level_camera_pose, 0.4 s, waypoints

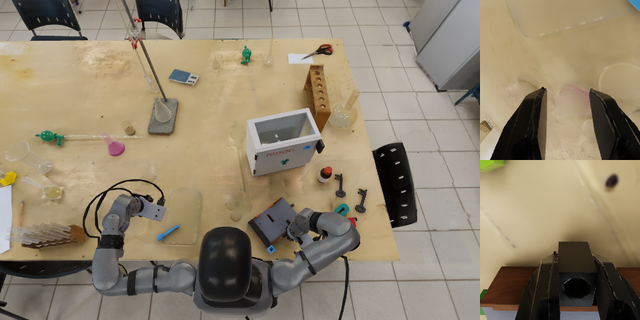R 191 1000 168, 1 100 -2, -80 0 -59, 24. L -335 872 252, 4 96 28, -33 27 -91, 33. Camera 1024, -1 90 44, 100 1 0
R548750292501600498420500441024 L416718313504596528467527409033

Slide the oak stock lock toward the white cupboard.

R549751292502600499421500439012
